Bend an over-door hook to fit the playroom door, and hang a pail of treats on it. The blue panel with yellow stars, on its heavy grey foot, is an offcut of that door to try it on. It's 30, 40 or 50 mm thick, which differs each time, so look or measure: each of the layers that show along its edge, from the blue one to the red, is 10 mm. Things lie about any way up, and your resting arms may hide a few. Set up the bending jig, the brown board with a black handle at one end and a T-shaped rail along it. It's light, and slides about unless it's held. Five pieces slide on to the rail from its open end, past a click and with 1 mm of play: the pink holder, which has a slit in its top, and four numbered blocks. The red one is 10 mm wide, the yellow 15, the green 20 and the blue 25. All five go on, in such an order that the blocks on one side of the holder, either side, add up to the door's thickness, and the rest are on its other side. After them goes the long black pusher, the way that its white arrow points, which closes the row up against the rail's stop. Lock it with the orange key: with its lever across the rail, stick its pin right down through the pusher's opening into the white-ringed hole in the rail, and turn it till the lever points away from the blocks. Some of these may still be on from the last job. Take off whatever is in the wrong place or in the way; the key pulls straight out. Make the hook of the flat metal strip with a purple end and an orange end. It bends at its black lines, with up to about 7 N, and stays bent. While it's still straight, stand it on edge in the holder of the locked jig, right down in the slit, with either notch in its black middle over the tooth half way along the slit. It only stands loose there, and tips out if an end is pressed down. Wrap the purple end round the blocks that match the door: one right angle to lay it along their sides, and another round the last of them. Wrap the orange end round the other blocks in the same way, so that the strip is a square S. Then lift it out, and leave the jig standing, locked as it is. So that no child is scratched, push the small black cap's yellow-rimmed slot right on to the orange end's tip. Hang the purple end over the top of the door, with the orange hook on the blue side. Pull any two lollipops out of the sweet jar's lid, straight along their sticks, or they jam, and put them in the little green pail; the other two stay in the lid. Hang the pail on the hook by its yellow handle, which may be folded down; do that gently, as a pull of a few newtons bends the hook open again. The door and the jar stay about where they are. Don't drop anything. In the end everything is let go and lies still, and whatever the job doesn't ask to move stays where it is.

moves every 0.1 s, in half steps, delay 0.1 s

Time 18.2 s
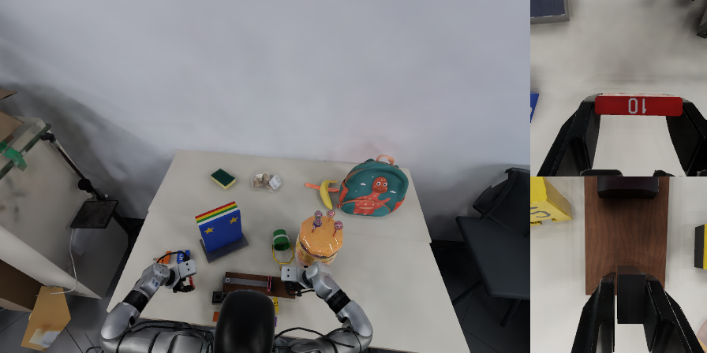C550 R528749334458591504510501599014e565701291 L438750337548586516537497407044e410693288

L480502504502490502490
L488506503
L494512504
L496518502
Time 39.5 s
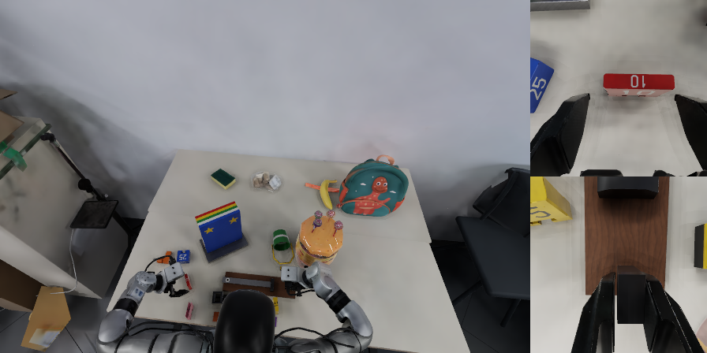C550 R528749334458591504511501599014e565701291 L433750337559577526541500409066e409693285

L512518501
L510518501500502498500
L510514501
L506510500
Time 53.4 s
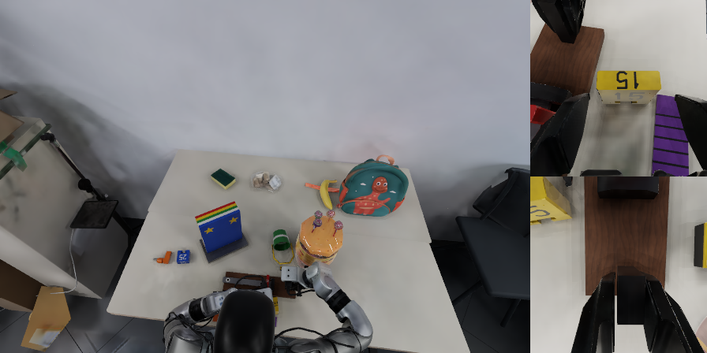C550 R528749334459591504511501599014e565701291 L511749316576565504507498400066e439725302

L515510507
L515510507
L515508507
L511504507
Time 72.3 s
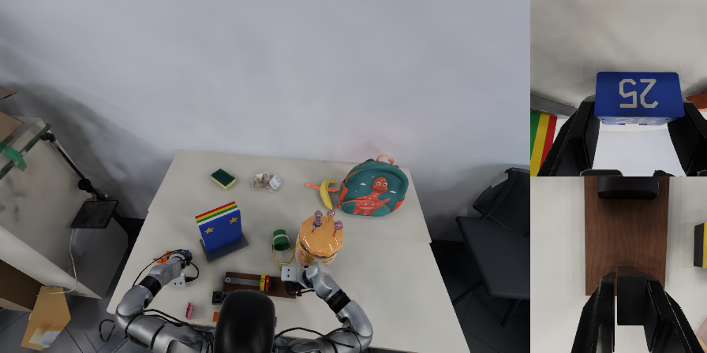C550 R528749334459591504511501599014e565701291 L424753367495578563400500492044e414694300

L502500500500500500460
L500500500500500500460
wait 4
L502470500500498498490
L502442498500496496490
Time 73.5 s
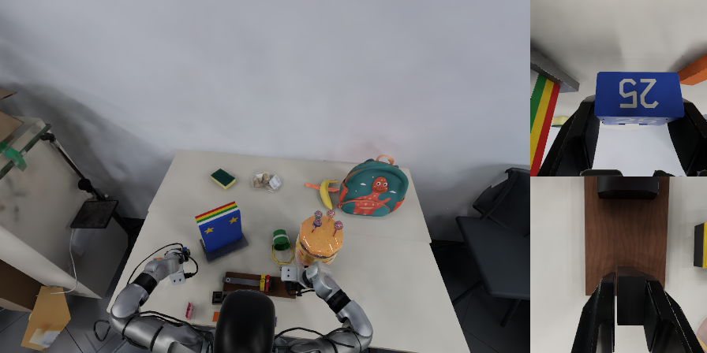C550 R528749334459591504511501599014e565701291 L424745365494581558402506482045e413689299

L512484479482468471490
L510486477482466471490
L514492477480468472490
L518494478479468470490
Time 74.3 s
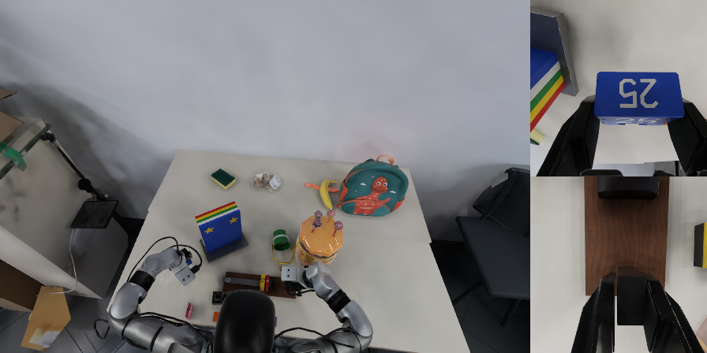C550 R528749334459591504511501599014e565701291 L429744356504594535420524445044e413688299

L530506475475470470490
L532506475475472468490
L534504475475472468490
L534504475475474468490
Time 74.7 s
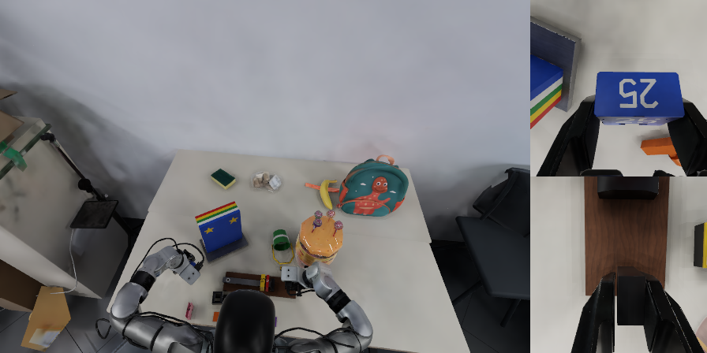C550 R528749334459591504511501599014e565701291 L433745351515596523435527429044e413689299

L536502477475474468490
L538500479473474466490
L538498479473476466490
L541498481473476466490
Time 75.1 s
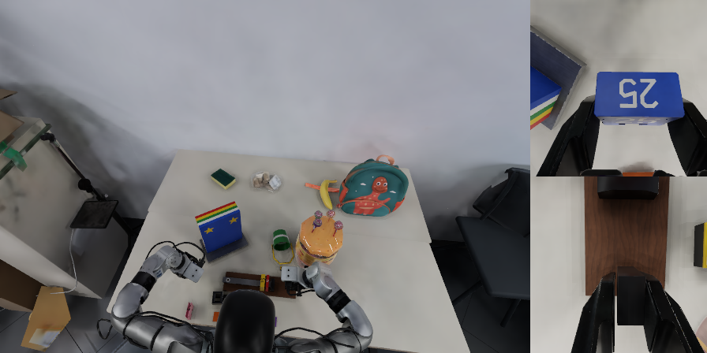C550 R528749334459591504511501599014e565701291 L439746347529595511452524416045e414690300

L541498481475478466490
L543496484475478464490
L543498486475478464490
L543498488475478462490
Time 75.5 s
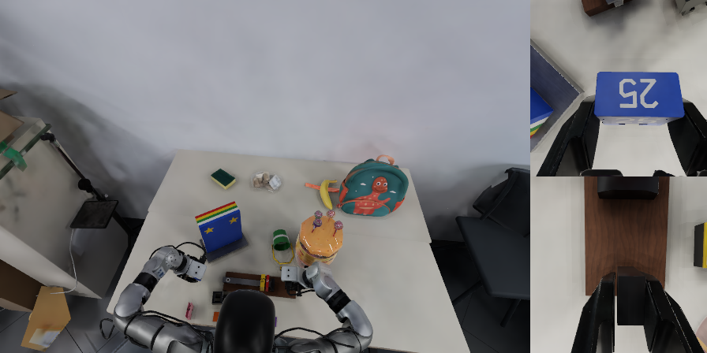C550 R528749334459591504511501599014e565701291 L446747343545589501467518407045e414693300

L541502491475480462490e506534501
L540504493475482462490e508538501
L538504497477482462490
L532500501481482465490
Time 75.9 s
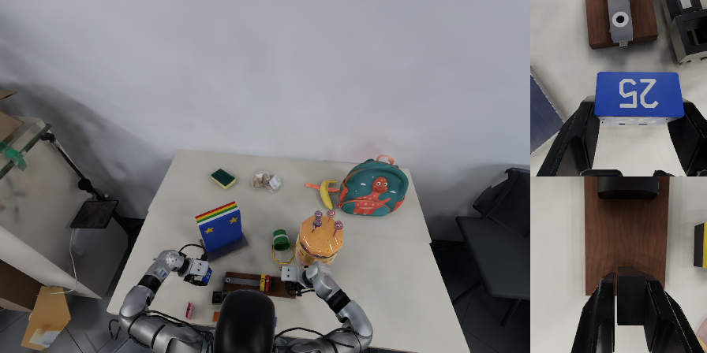C550 R528749334459591504511501599014e565701291 L453749341563577494480508402044e416698301

L524500500488486473490
L522498500493492483490
L520498500497496488490
L522498498497498492490
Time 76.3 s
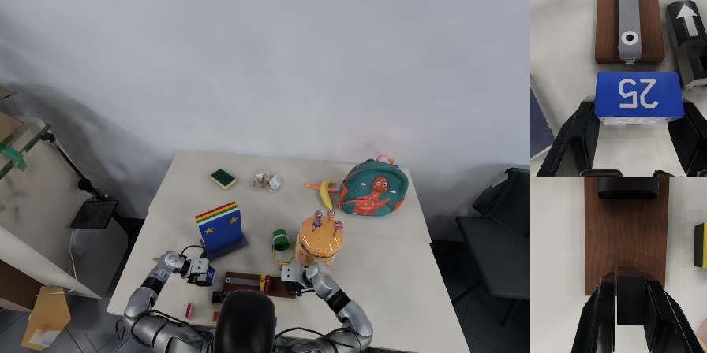C550 R528749334459591504511501599014e565701291 L457750341573568493488502401044e417702301

L520498498497498492490
L522500496497498492490
L522502496495498492490
L518500497498498494490
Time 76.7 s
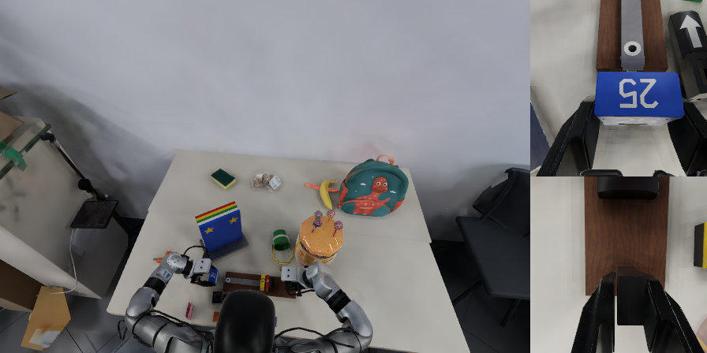C550 R528749334459591504511501599014e565701291 L459750341575566493490501401044e417703302

L512498497
L508496497
L506498498
L504498498
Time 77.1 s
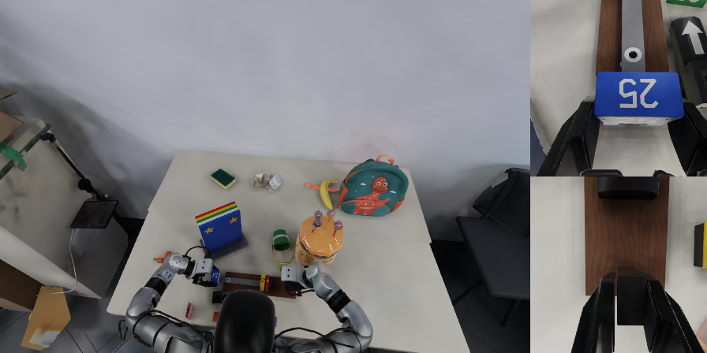C550 R528749334459591504511501599014e565701291 L461750341575565493490501400044e418704302

L502498498
hold
hold
hold
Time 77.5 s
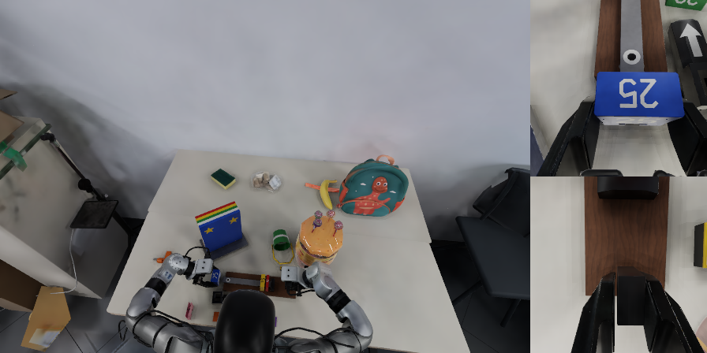C550 R528749334459591504511501599014e565701291 L461750340576565493491500400044e417704302

hold
L506500500500500498490
L512500497
L514500497
L512500497
L504502500
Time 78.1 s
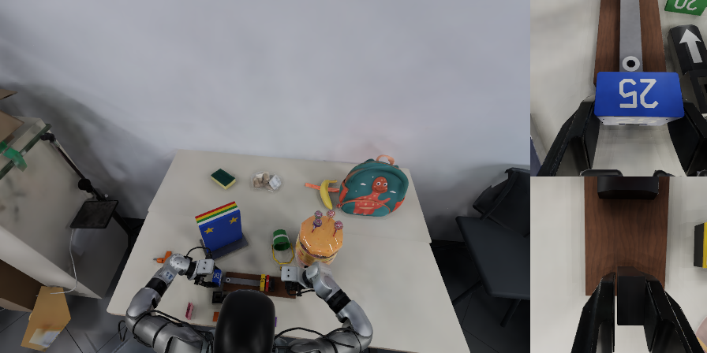C550 R528749334459591504511501599014e565701291 L463750340577564493490501400044e417704302

hold
hold
hold
L500502500498500498490
L500502502
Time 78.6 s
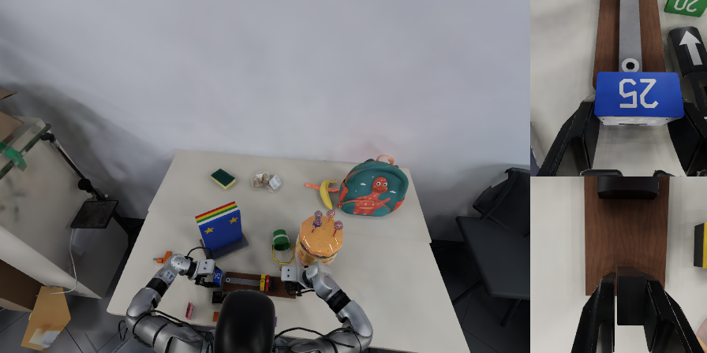C550 R528749334459591504511501599014e565701291 L463750340577564493491500400044e418704302

hold
hold
hold
hold
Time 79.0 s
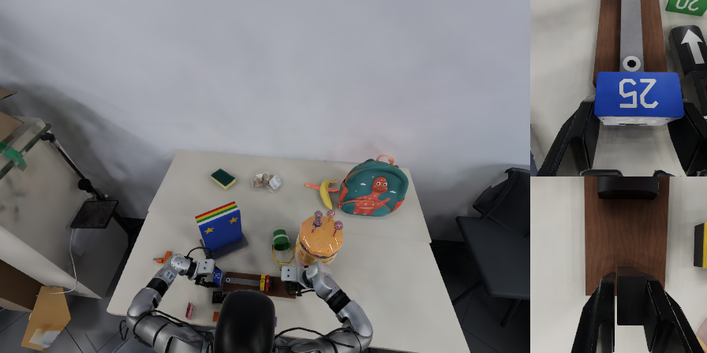C550 R528749334459591504511501599014e565701291 L463750340577563493491500400044e418704302

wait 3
L504498500
L508498499
L512498499
L512498497502502500490
L508500497
L504502498
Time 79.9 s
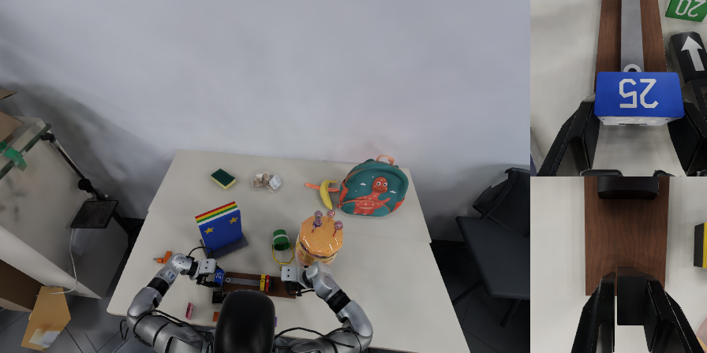C550 R528749334459591504511501599014e565701291 L465750340577563492490500400045e418704302

hold
hold
L508500497
L512498499
L520496496500502498505
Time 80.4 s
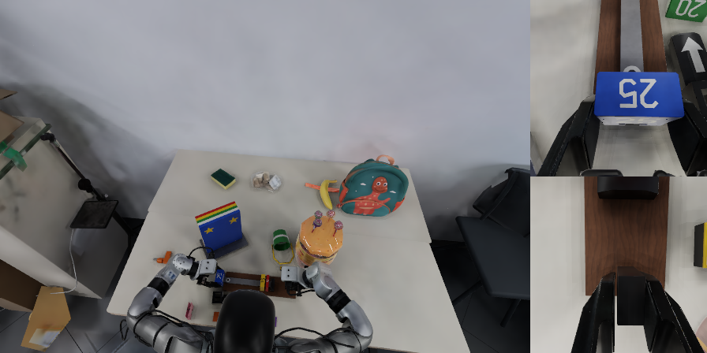C550 R528749334459591504511501599014e565701291 L465750340577563492490500400045e418704302

L524494496
L538494495
L548496494
L568498492
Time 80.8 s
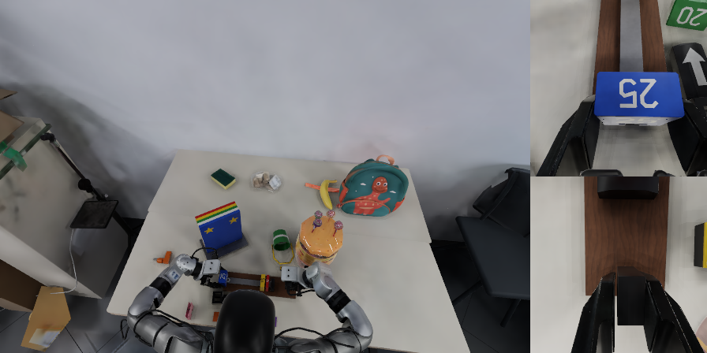C550 R528749334459591504511501599014e565701291 L469750339577563492490500400045e419704303

L580500491
L565500491
L561502491
L560502493
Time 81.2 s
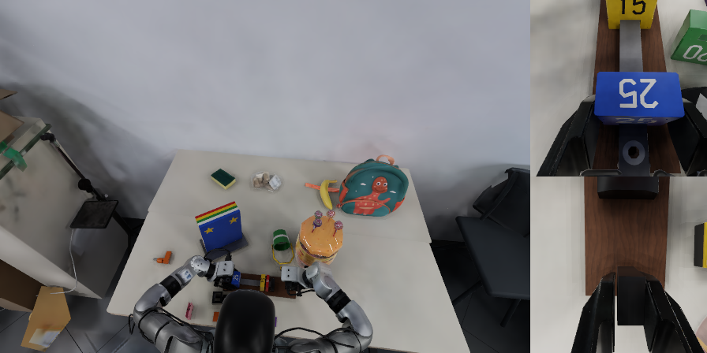C550 R528749334459591504511501599014e565701291 L481750338578562492490500401045e421706305

L562502493
L550502494500500502500
L540502495
L534504495
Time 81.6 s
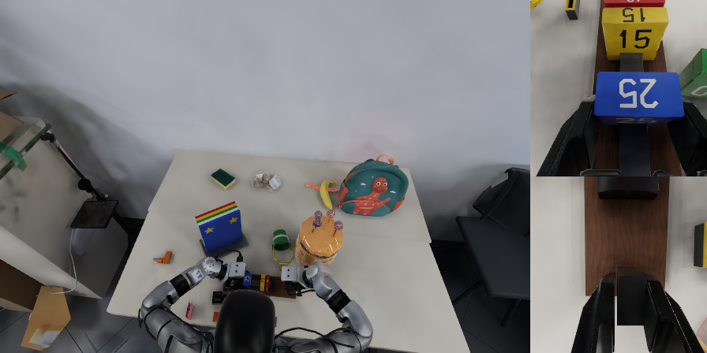C550 R528749334459591504511501599014e565701291 L491750337578562492490500401045e425708308

L528504496
L522504496
L518504497
L518504497500500504500
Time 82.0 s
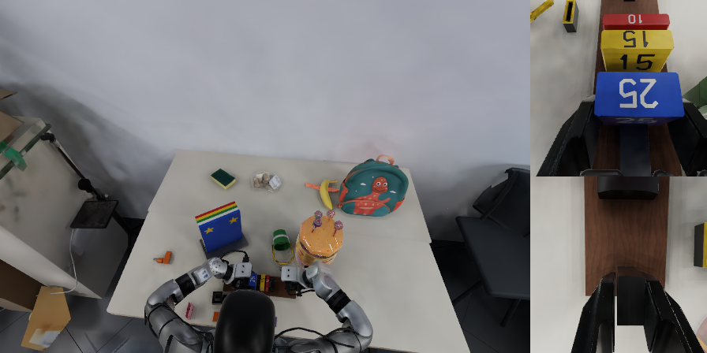C550 R528749334459591504511501599014e565701291 L496750337578562492490500401045e428709310

L518504497
L512504497
L506502498
L502498498
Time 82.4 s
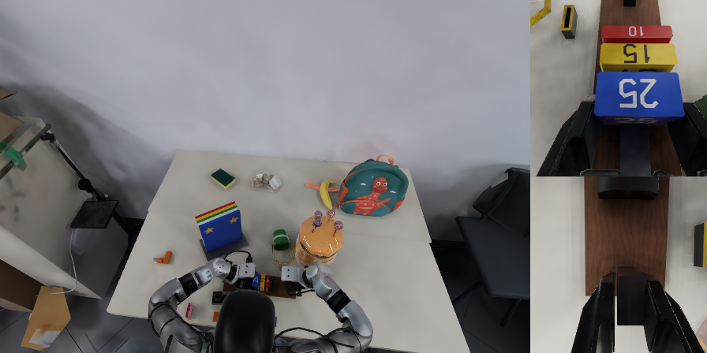C550 R528749334459591504511501599014e565701291 L498750337577563492490500401045e429710311

hold
hold
hold
hold
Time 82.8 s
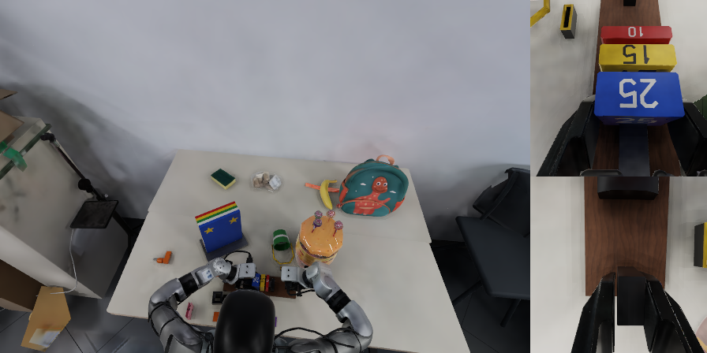C550 R528749334459591504511501599014e565701291 L498750337577563492490500400045e429710311

L500500500502500500514
L500500500502500500511
L500500500502500500506
hold
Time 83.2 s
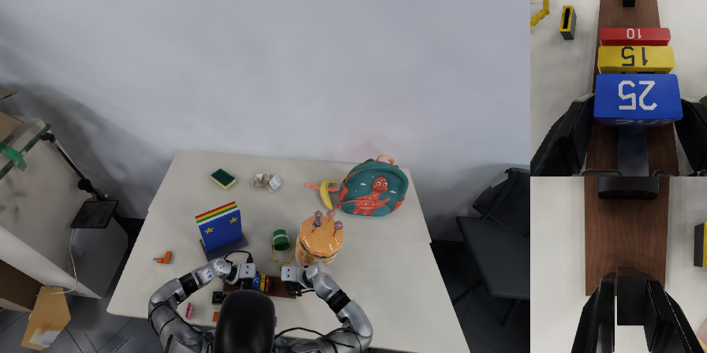C550 R528749334459591504511501599014e565701291 L498750336577563492490500401055e429709311

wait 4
L474484500
L448466500
L429460494498500500500
L432462484498502500500
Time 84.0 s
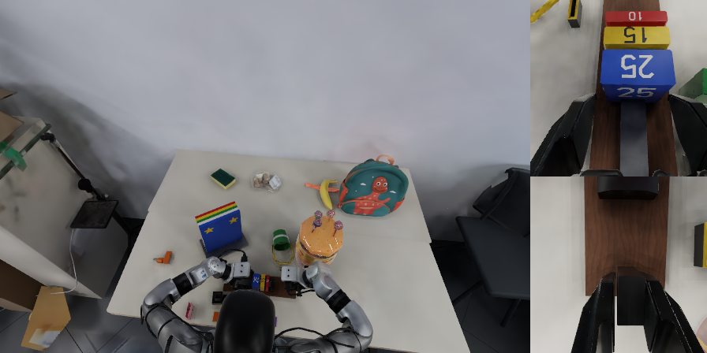C550 R528749334459591504511501599014e565701291 L491748337576565494491502400055e425706309

L430470480
L430472480498502500500
L430472480498500500500
L430470482
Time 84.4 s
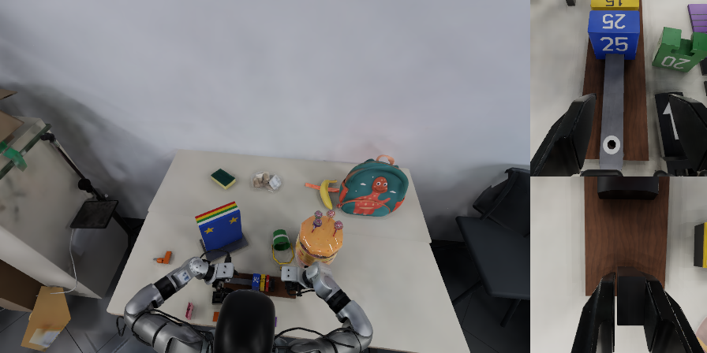C550 R528749334459591504511501599014e565701291 L477744334574567494491500400055e417699302

L428472482500500500500
L428472484500500500500
L425472486500500502500
L424476484500498502500
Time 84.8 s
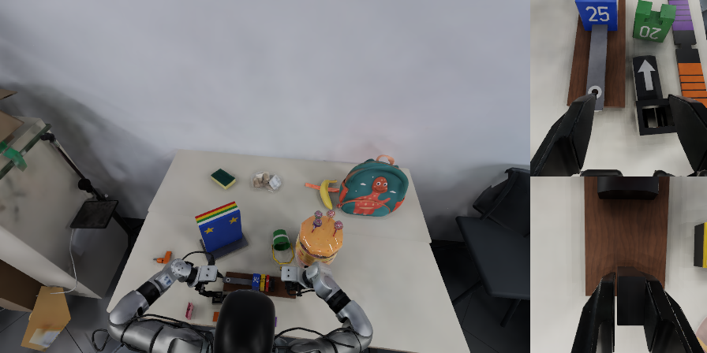C550 R528749334459591504511501599014e565701291 L462739329572569492490499400055e411690294

L422482482502498502500
L422486480502498502500
L428500476502498504500
L429514470500496506500
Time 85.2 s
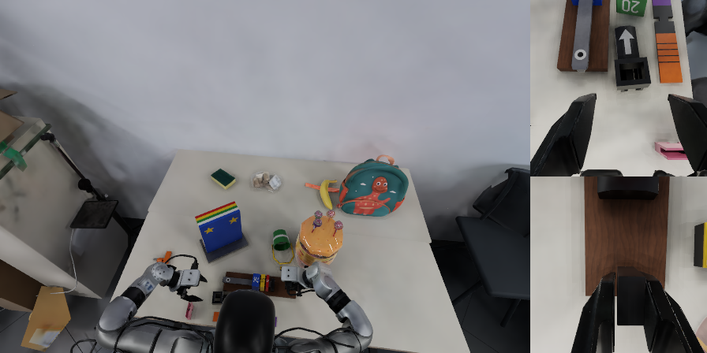C550 R528749334459591504511501599014e565701291 L451737325570571492490499401055e410684289

L435522465499496508500
L452516476500496506500
L460516479500496504512
L464520481500494504512
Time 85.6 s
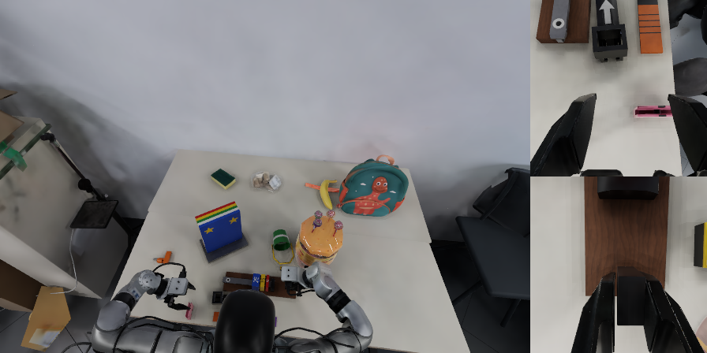C550 R528749334459591504511501599014e565701291 L442740320568573492489499401057e410680287

L462522479499494508507
L466520481499496508500
L468518483499496508500
L471516484497496506500
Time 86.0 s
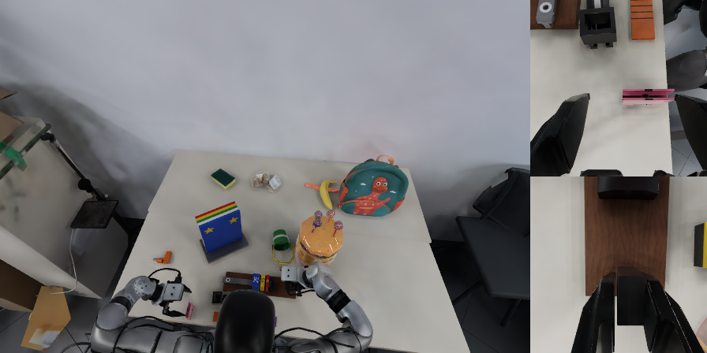C550 R528749334459591504511501599014e565701291 L439742317567574493490500401066e410680287

L473516486497496506500
L475514488497496506500
L477516484497496506500
L477516486497496506500
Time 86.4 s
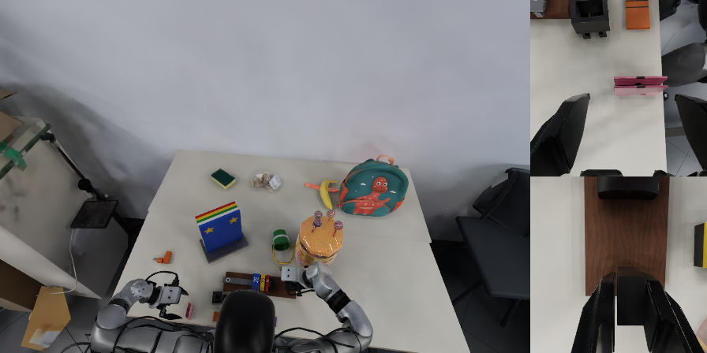C550 R528749334459591504511501599014e565701291 L436744315566575493490500401066e410680286

L479512490497496506500
L481508494496496504500
L485508493496494504500
L485508493496494504500
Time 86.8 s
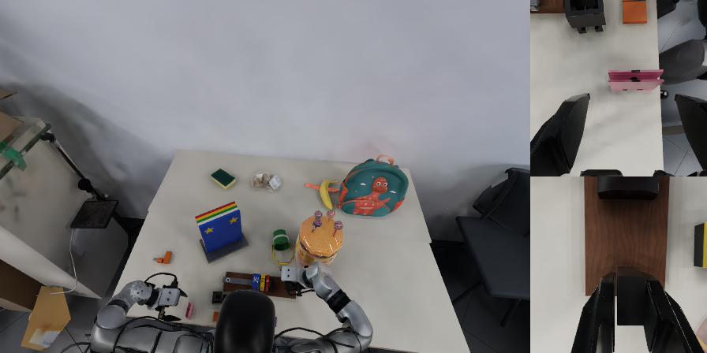C550 R528749334459591504511501599014e565701291 L435745314566575494490501401066e410680286

L487506493496494504500
L487506493496496504500
L490504495
L494502499
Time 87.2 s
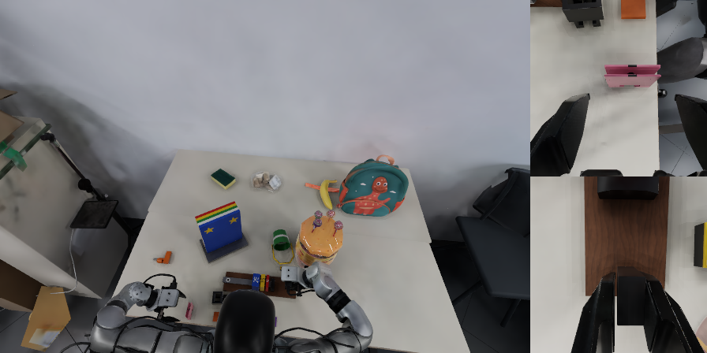C550 R528749334459591504511501599014e565701291 L434745314565576494491499400066e410680286

L496502500
hold
hold
hold
hold
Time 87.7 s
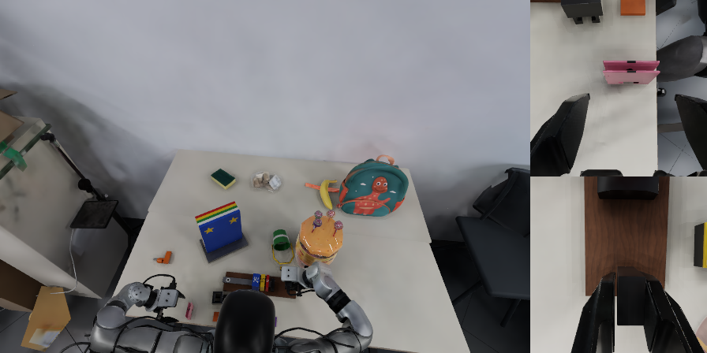C550 R528749334459591504511501599014e565701291 L434746314564576494492499400066e410680286

L510512499
L518522499
L524528496498502500500
L518518497
L516514499
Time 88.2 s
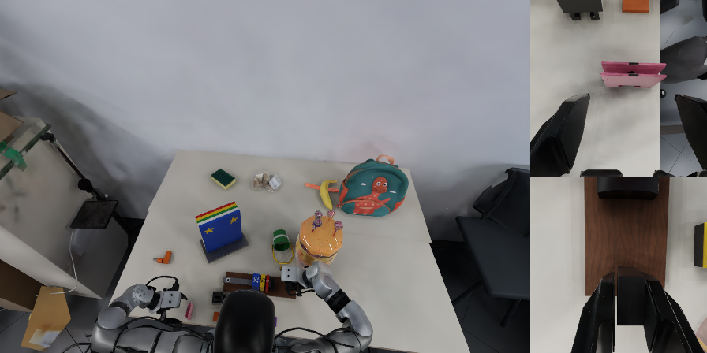C550 R528749334459591504511501599014e565701291 L435749313564576494493498400066e410682286

L516512501
L518512501
L516512501
L516512501500504498500
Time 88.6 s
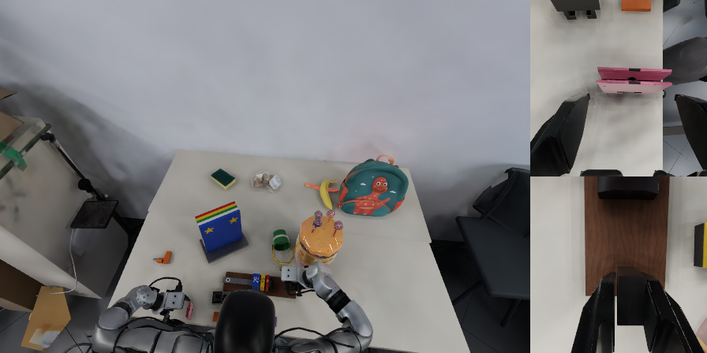C550 R528749334459591504511501599014e565701291 L437752313564577494494497400066e410684286

L518512503
L514508503
L508504501
L508498501
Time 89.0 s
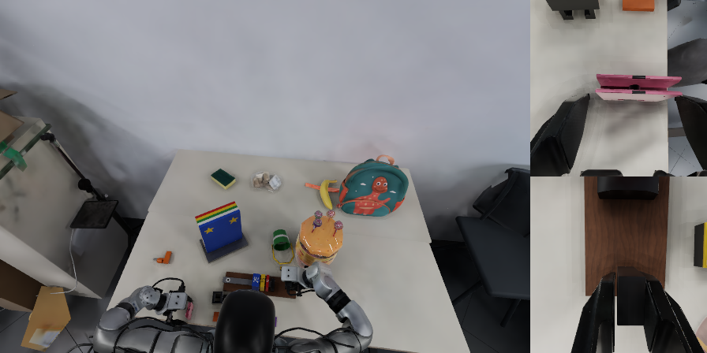C550 R528749334459591504511501599014e565701291 L439754313564576493493497400066e409685287

L508498501
L506498501
L504498502504504500460
L504498502502504498460
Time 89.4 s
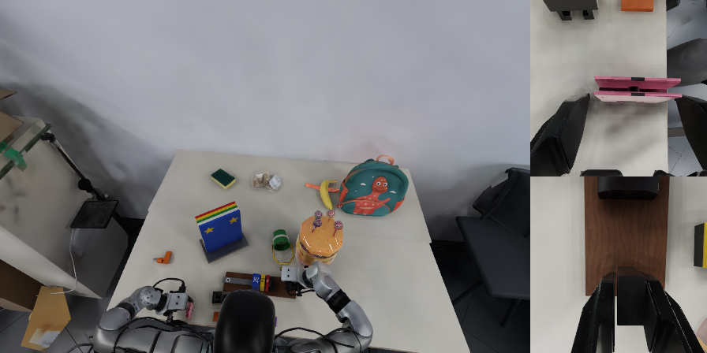C550 R528749334459591504511501599014e565701291 L439754313564577493493497400053e409686287

L504498502502502498460
L502498502500502500460
L500498500500500500460
L498500500500500500460
